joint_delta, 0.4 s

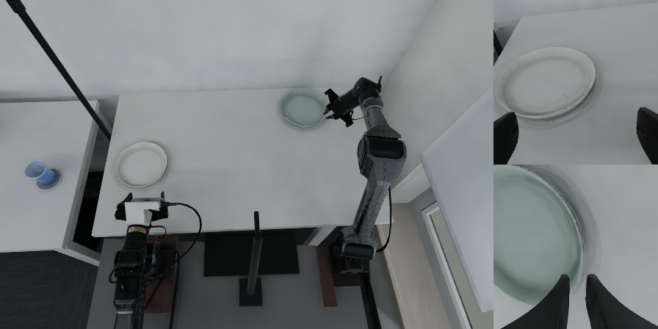R joints -9 121 -98 21 57 37, 486 -310 91, 31 24 -92, -76 -52 -39, 11. L joints 0 0 2 1 25 -1, 172 308 112, 92 6 -39, 3 -100 -7, 88. Camera -173 21 952, 47 -2 -88, -3 -100 1

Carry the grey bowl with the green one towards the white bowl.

R498501506497510496501
